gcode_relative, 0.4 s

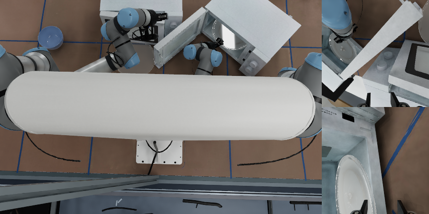R 570 -340 43, 44 -60 -67, -40 54 -75, 57. L 574 5 330, 51 -46 -73, 13 88 -46, 40. Camera -167 -12 1445, 24 1 -97, 2 -100 -1

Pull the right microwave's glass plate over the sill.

T1 G91 G1 X-12.6 Y11.4 Z-0.8 A0.0 B0.0 C0.0 S56.2
T2 G91 G1 X0.0 Y0.0 Z0.0 A0.0 B0.0 C0.0 S39.3
